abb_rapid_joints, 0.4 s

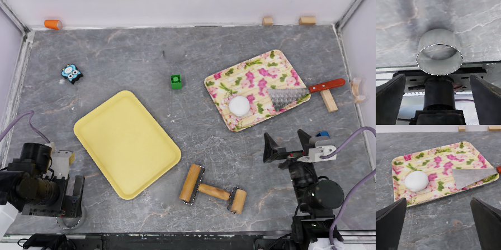R joints 0 45 0 44 -7 3, 291 -281 138, 99 13 -2, 13 -99 -6, 85. L joints -2 59 39 -69 0 2, 106 301 77, 2 -1 -100, -7 -100 1, 84. Camera 64 -39 817, 35 2 -94, 0 -100 -2
T_ROB_R: MoveAbsJ [0.0,45.3,0.0,44.4,-7.0,3.2], vmax, fine, tool0;
T_ROB_R: g_MoveTo 84.6;
T_ROB_L: MoveAbsJ [-2.4,58.6,39.5,-69.1,0.2,1.6], vmax, fine, tool0;
T_ROB_L: g_MoveTo 84.2;

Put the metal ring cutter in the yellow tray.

T_ROB_L: MoveAbsJ [-2.4,58.4,39.3,-70.3,0.3,1.7], vmax, fine, tool0;
T_ROB_L: g_MoveTo 84.4;
